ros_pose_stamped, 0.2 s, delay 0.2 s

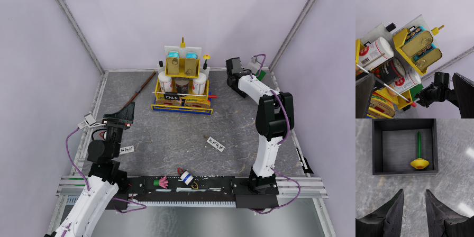R 509 -314 119, 53 -63 -57, -79 -62 -5, 21. L 255 233 301, 95 -10 29, -30 -46 84, 84. Camera -108 16 857, 49 3 -87, 1 -100 -3
right_pose: {position: {x: 0.5087, y: -0.3140, z: 0.1191}, orientation: {x: 0.792, y: -0.399, z: 0.425, w: 0.181}}
right_gripper: {position: 0.0210}
left_pose: {position: {x: 0.2552, y: 0.2329, z: 0.3009}, orientation: {x: 0.526, y: 0.275, z: 0.672, w: 0.442}}
left_gripper: {position: 0.0835}

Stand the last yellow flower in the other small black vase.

right_pose: {position: {x: 0.5303, y: -0.3387, z: 0.0744}, orientation: {x: 0.789, y: -0.474, z: 0.335, w: 0.202}}
right_gripper: {position: 0.0219}
left_pose: {position: {x: 0.2552, y: 0.2328, z: 0.3010}, orientation: {x: 0.526, y: 0.275, z: 0.672, w: 0.443}}
